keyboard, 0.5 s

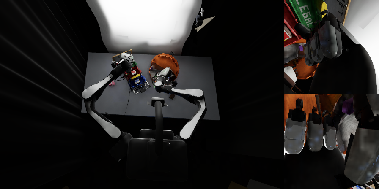R 263 1131 507, 40 92 -5, -13 0 -99, 15, tips 32 95 73, 33 53 78, 25 75 10, 40 75 -2, 55 74 -17. L -99 1022 550, 41 88 -24, -1 27 96, 35, tips 34 -104 70, 35 -44 72, 16 -73 11, 30 -72 -4, 44 -72 -18. Camera 1192, 1 95 31, 100 -2 0

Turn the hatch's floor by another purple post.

R> a70 w3 q24 x15 L> z5
